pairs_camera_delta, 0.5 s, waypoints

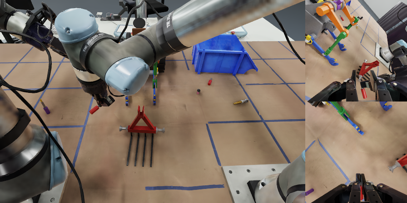R -176 2 605, -10 47 88, 76 61 -24, 6. L -239 -141 597, 85 46 25, 27 2 -96, 30. Camera 562, 1 -71 -70

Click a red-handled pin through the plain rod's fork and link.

R: position x=+39 y=-135 z=-4 rotation rx=+15.1 ry=+3.3 rz=+29.6 grip=-6 | L: position x=+9 y=-6 z=-5 rotation rx=-8.0 ry=+4.3 rz=-2.9 grip=-1
